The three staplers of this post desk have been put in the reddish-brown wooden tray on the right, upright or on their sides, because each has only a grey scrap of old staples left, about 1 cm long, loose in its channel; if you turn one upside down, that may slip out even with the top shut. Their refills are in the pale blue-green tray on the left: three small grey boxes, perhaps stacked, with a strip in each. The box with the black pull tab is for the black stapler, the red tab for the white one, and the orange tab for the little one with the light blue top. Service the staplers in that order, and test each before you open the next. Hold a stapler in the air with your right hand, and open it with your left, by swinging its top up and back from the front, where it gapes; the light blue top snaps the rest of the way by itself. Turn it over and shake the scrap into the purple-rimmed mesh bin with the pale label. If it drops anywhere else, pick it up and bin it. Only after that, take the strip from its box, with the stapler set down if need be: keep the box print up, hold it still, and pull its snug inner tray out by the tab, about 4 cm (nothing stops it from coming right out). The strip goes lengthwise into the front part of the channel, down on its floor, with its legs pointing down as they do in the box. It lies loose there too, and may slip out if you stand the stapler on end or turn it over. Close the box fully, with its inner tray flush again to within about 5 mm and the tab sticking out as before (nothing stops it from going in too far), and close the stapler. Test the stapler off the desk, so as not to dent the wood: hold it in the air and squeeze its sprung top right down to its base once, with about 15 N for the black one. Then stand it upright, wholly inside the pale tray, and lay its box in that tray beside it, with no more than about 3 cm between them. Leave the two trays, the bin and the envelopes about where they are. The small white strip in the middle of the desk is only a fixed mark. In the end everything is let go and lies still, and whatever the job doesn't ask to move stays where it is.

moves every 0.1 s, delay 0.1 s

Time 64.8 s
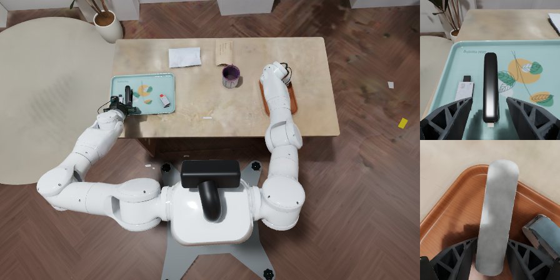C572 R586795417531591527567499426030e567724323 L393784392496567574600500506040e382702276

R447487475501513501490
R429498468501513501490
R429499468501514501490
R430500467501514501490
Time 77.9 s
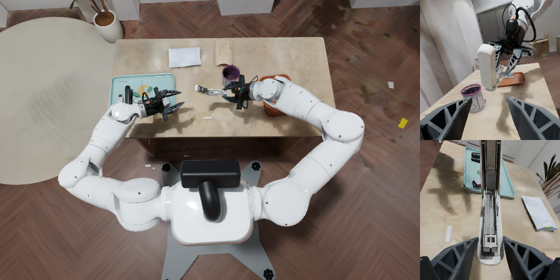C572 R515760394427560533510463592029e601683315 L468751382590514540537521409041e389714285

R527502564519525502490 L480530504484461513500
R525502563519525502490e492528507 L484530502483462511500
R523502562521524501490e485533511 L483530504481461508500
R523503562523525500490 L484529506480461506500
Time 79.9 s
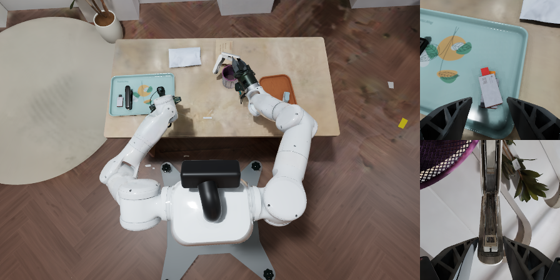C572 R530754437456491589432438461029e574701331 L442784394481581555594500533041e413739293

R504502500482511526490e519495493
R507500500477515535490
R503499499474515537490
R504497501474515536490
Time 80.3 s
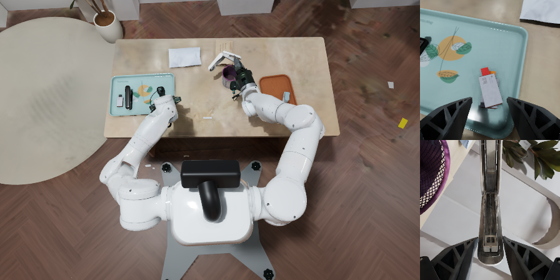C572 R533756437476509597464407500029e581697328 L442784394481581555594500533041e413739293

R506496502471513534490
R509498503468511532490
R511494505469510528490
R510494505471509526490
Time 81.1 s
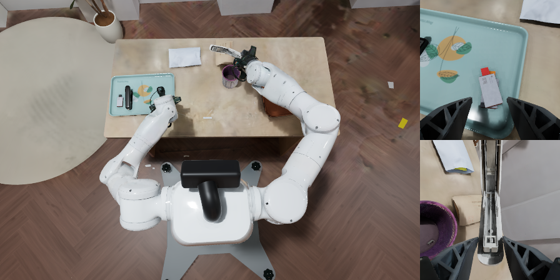C572 R537757438475559577531430564029e589690325 L442784394481581555594500533041e413739293

R503501501
R503501500
hold
hold
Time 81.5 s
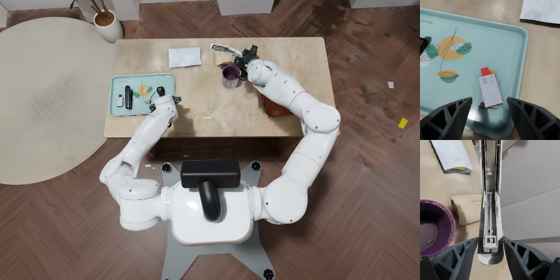C572 R538757439475560576532430564029e590690325 L442784394481581555594500533041e414739294

R502501500
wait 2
R496507483494497505490 L500509503500491500500
R491512465487495511490 L500518507500481500500
R486522449481493516490 L501525509500482500500
R482528442479492518490 L498527511500486500500
R483538439478492518490 L495521509499493500500
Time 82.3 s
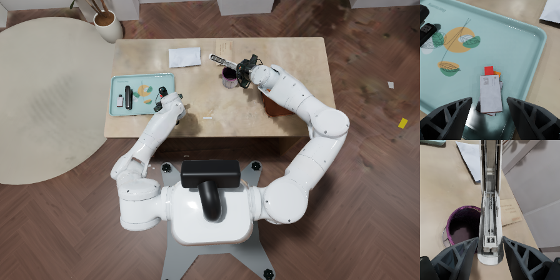C572 R533764423459569560536452580029e595691321 L442791397469581550585499553041e422742297

R484541441478492518490 L496514507
R486546445480492516490e505528490 L497506505500500501481
R488549449481493515490e500532492 L500502502500500500481
R492547464487496511490 L501500501500500500489
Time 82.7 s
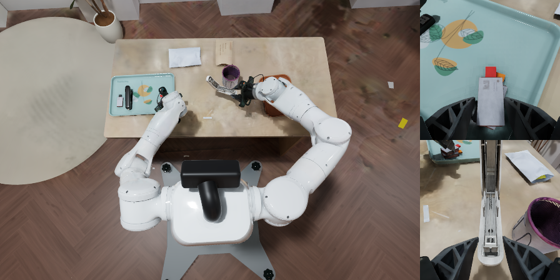C572 R526781399436570532533488594029e599698316 L440796399467581548582500557032e425742300

R496543481493498506490 L500500500500500500492
R496534491496499502490 L500500500500501500492
R498530496 L500500500500501500492
R498519499 Le503503497
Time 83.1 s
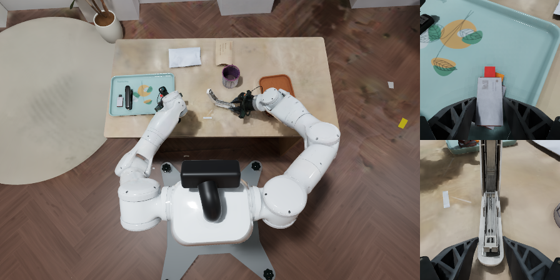C572 R525797392430567523531500595029e595708316 L440796399467581548583500556031e425742300

R499514499 Le504503497
R499507500
R499505499
R499503498
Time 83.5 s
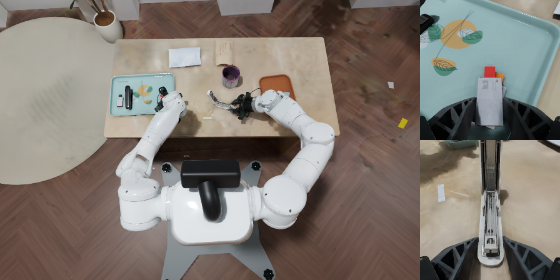C572 R525800392429567523531500595029e593710317 L440796399467581548583500556031e426742299

R499503498
R500503498
R500503498
R499503498
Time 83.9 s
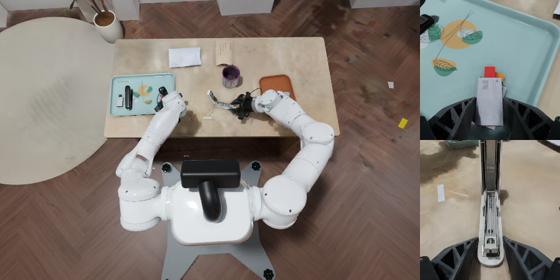C572 R525800392429567523531500595029e593710317 L440796399467581548583500556031e426742299

R499503498
R500502498500500500514 L501489500
R500500498500500500514 L502479499500502500490
R504494496500500500511 L512482492501520500490
R509486497 L521491485501536500490
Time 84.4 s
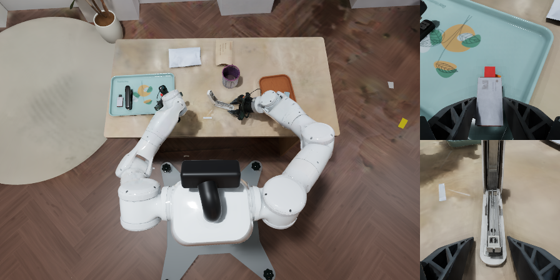C572 R525800391429567523531500595041e594709317 L442791399471581551586500550031e423742298

R501468489500498500500 L525502476500543501490
R490454479500496500500 L527503476500544501490
R465461469501493501500 L525504475499543501490
R447477461501491501500 L524504476499543501490
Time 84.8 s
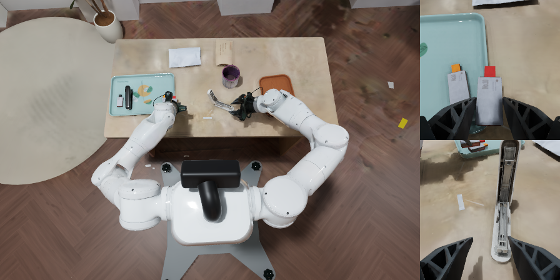C572 R522787383429568520527500596042e600704313 L456791390512581558598498482031e404732290

R440500456500490501492e495511501 L523503477500543502490
R444515459501491501492e488520505 L523503477500544502490
R457521468500493502486 L522504478500544501490
R471520478499495501490 L521504479500544501490
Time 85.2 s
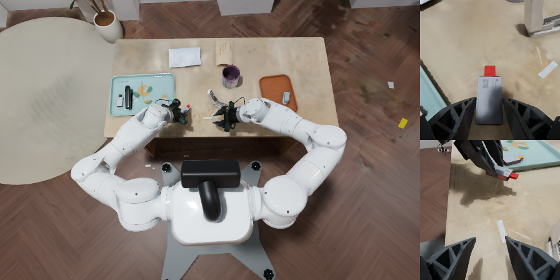C572 R502790369427567513517499599033e599706313 L467792381541580543574499432031e396721292

R488512492500498500495 L521504480500544502490
R496504497 L522503481500543502490
L522504483501541501490
L520506484501539500490
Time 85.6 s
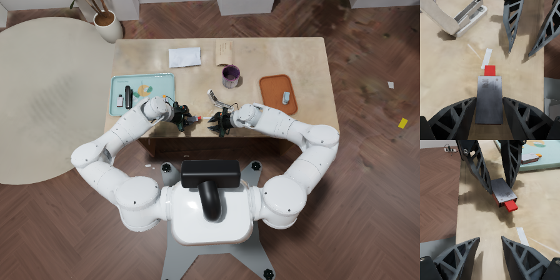C572 R498794365426567510513500599026e596709315 L477793371558581509517499401031e398715302

L512514491500524501490
L504520499500509501490e516511509
L499519499e509511501
L500513499
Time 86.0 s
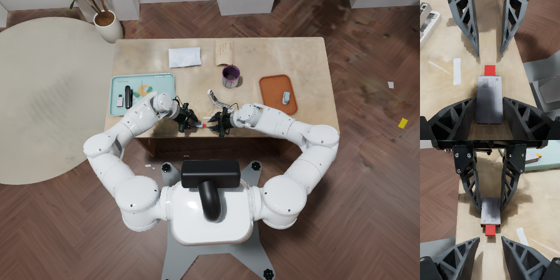C572 R497794365426567510513500599026e596709315 L482799367558581492486500401031e405717310

L499506501
L499502502
L499502501
L499502501
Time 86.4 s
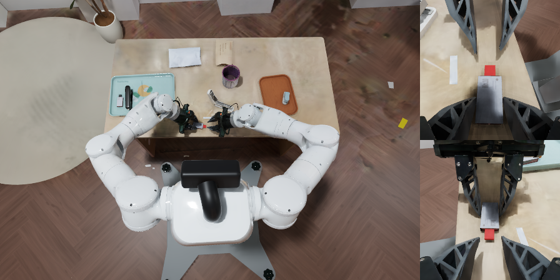C572 R497794365426567510513500599026e595710315 L482800367558581491486500401031e406718310

L498502501
L498502500
L498502500
L499502500
R494509500 L499502500
R488518501 L498502500
R486518498 L498502500
R489514499 L499502500
R494507499 L499502500
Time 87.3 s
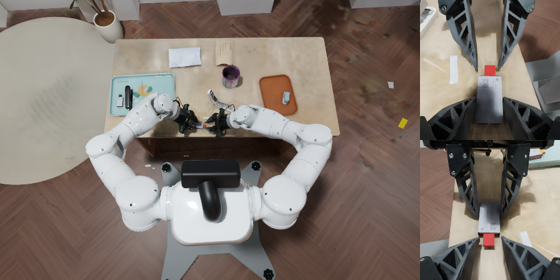C572 R493800366426567511514499599026e592712317 L482800367558581491486500401031e406718310

R498503498 L498502500
R500501499499500500483 L498502500
R500501499499500500483 L499502500
R499501498499500500490 L499502500
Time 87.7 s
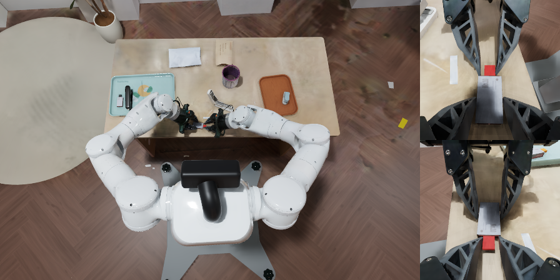C572 R492800366426567510513500599013e591713317 L482800367558581492486500401031e406718310

L498502500
L498502500
L498502500
R506500498500500500505 L498502500
R513500497 L499502500
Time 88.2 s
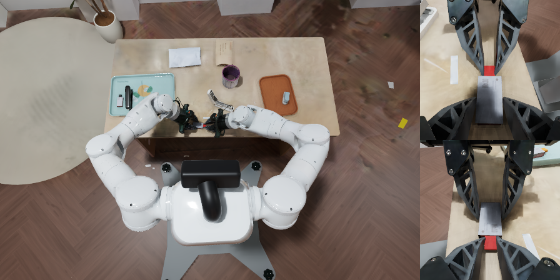C572 R493800366426567510514500599013e592713317 L482800367559581492486500401031e406718310

R519500497 L499502500
R520500497 L498502500
R519500497 L498502500
R517500498 L498502500
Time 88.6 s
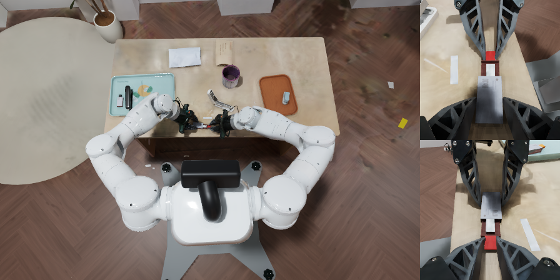C572 R500800364426567510514500599012e595712315 L482800367559581492486500401031e406718310

R511500499500500500514 L499502500
R505500500500500500511 L499502500
R501499500500500500506 L498502500
L498502500
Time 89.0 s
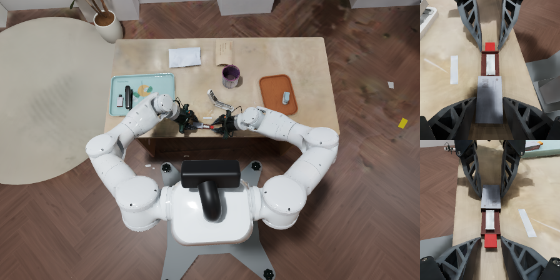C572 R502800364426567510514500599023e597711313 L482800367559581492486500401031e406718310

L498502500
L498502500
R501495501 L499502500
R501491500 L499502500
R498489500500500498500 L498502500
R496488501500500496500 L498502500
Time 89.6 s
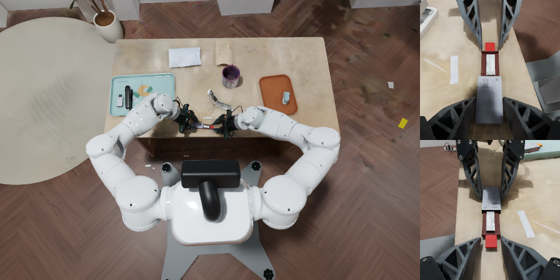C572 R503798364427568510514500599023e597710313 L482800367559581492486500401031e406718310

R495491502 L498502500
R497495502 L498502500
L498502500
Re500504498 L499502500
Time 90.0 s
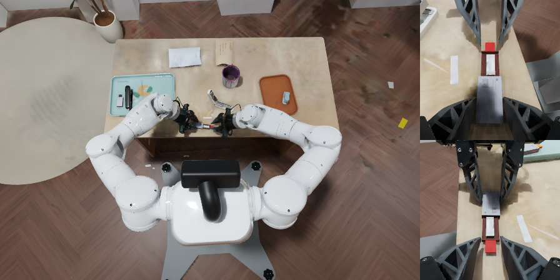C572 R502796364429570510514500599023e597709314 L482800367559581492486500401031e406718310

Re500504498 L499502500
L498502500
L498502500
L498502500
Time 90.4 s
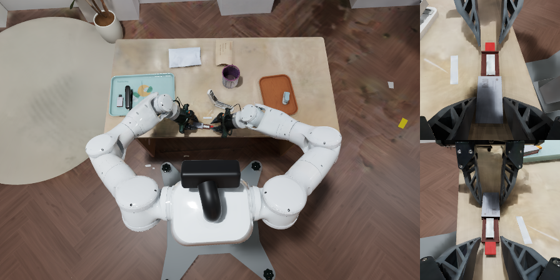C572 R501796364429569510514500599023e597709314 L482800367559581492486500401031e406718310

R493502501 L498502500
R485504502 L498502500
R482506501 L498502500
R486506501 L499502500
R492506501 L498502500
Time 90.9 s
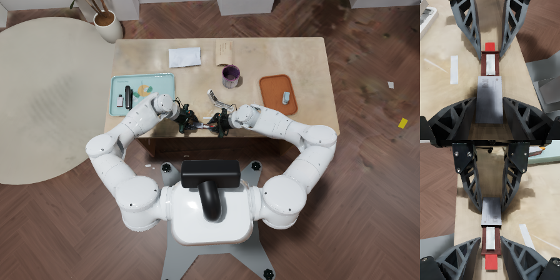C572 R497798365429569510514499599023e594711315 L482800367559581492486500401031e406718310

R495506501 L498502500
R497504501 L498502500
R498502500 L498502500
R499500500500500500484 L498502500
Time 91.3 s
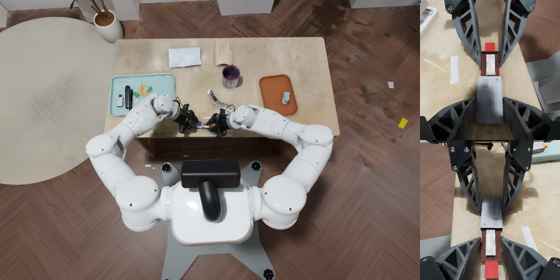C572 R495799365429570510514500599023e593712316 L482800367559581492486500401031e406718310

R499500500500500500484 L498502500
R499500500500500500492 L498502500
L499502500
L499502500
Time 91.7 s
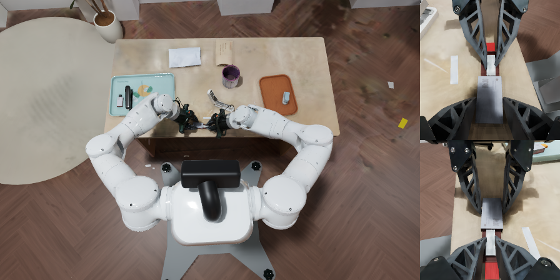C572 R495799365429570510514500599010e593712316 L482800367559581492486500401031e406718310

L498502500
L498502500
L498502500
L498502500
L498502500
L498502500
L498502500
L498502500
L498502500
R500496500 L499502500
R501493500 L499502500
R503477503 L498502500
R506464506500501500500 L498502500
R523468526500504498500 L498502500
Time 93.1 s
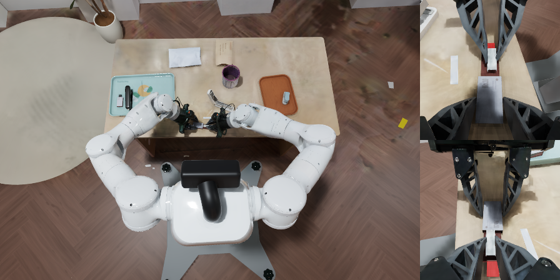C572 R496794365429570510514500599010e594710316 L482800367559581492486500401030e406718310

R540480542500507496500 L498502500
R551489552500510495500 L498502500
R551491552499510496500e502495500 L498502500
R544497545499509496500e498500502 L498502500
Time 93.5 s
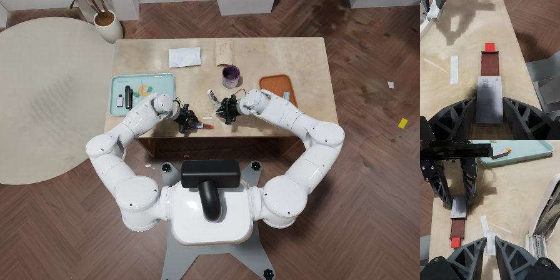C572 R511787381434574515523501597010e597705316 L482800367559581492486500401030e406718310

R535501537500507497500 L498502500
R518512518500503498500 L498502500
R507519508 L498502500
R500515499 L498502500
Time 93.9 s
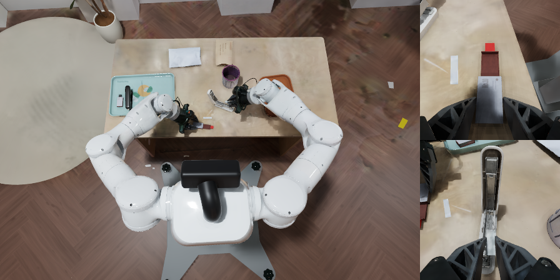C572 R522790393438576521531499595010e595705317 L482800367559581492486500401030e406718310

R501506498 L499502500
L499502500
L498502500
L498502500
L498502500
L498502500
L498502500
L498502500
L498502500
R499501498500505500500 L498502500
R499502496500509500500 L498502500
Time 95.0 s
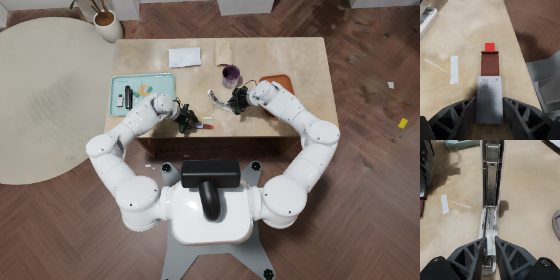C572 R522791393439576523534499594010e595707317 L482800367559581492486500401030e406718310

R498504494499505501500 L498502500
R498505496 L498502500
R499503499 L498502500
R499502500 L498502500
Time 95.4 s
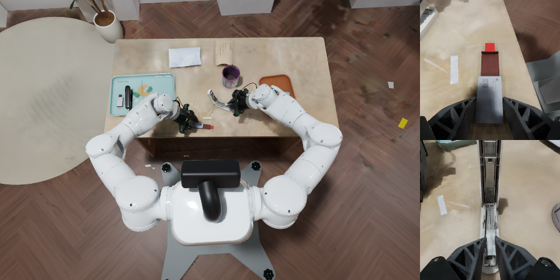C572 R522793392440576525538500593010e596707315 L482800367559581492486500401030e406718310

L498502500
L498502500
R498500499 L498502500
R498500499 L498502500
L498502500
L498502500
L498502500
L498502500
L498502500
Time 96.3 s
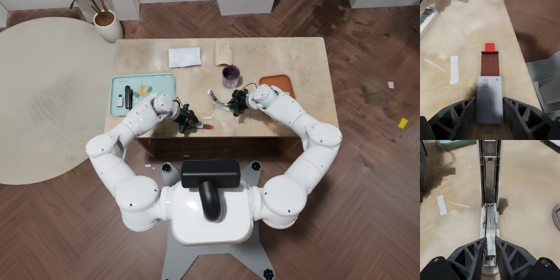C572 R522793392440576525538500593010e596708316 L482800367559581492486500401030e406718310

R499499499 L498502500
R498497499 L498502500
R500499500 L498502500
R502501501 L498502500
R502501502 L498502500
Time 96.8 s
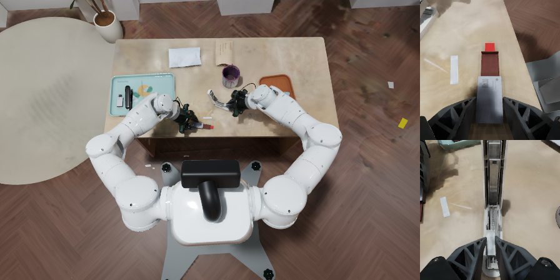C572 R521793391440576524538501593010e596707316 L482800367559581492486500401030e406718310

R502501501 L498502500
L498502500
L498502500
L498502500
L498502500
L498502500
L498502500
R501499501 L498502500
R502498501 L498502500
R502500501 L498502500
R502501501 L498502500
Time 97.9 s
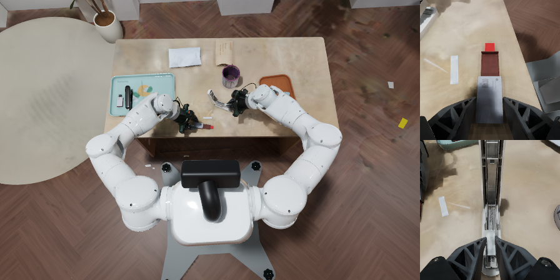C572 R522793391440576524538500593010e596707315 L482800367559581492486500401030e406718310

L498502500
L498502500
L498502500
L498502500
L498502500
L498502500
L498502500
L498502500
R499499500501500499500 L498502500
R498498500 L498502500
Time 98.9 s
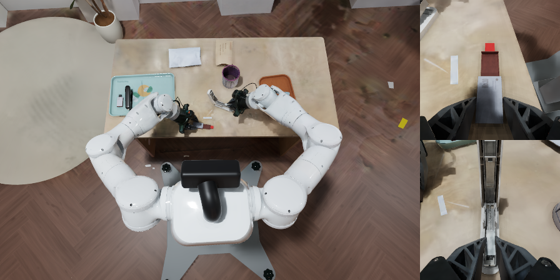C572 R522793392440576525538499593010e596707315 L482800367559581492486500401030e406718310

R498499499 L498502500
R501501501 L498502500
L498502500
L498502500
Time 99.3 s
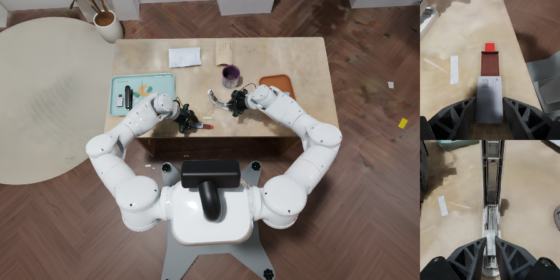C572 R522793391440576525538499593010e596707315 L482800367559581492486500401030e406718310

L498502500
L498502500
L498502500
L498502500
L498502500
L498502500
R500500500500501500506 L498502500
R500500500500501500506 L498502500
R500500499500500501505 L498502500
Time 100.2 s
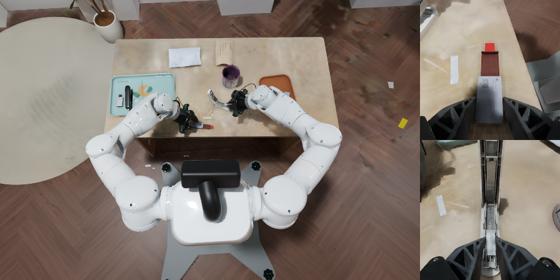C572 R522793392441576526538499592013e596708315 L482800367559581492486500401030e406718310

L498502500
L498502500
L498502500
R501489500 L498502500
R502479500 L498502500
